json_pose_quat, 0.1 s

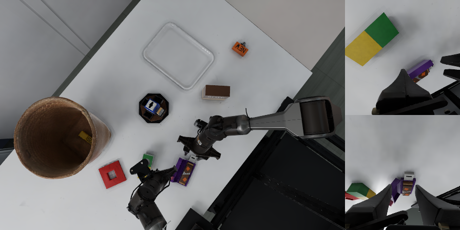R 216 63 57, -10 50 -86, -96 -26 -4, 47. L 263 192 73, -7 -27 -96, -26 -93 28, 0. Camera 335 44 938, 5 -6 -100, -77 -64 0
{"right": {"position": [0.216, 0.063, 0.057], "rotation": [0.177, -0.770, 0.580, 0.197], "gripper": 0.047}, "left": {"position": [0.263, 0.192, 0.073], "rotation": [0.138, 0.981, -0.133, -0.017], "gripper": 0.000}}

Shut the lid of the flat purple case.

{"right": {"position": [0.209, 0.061, 0.053], "rotation": [0.161, -0.769, 0.582, 0.212], "gripper": 0.048}, "left": {"position": [0.262, 0.192, 0.073]}}
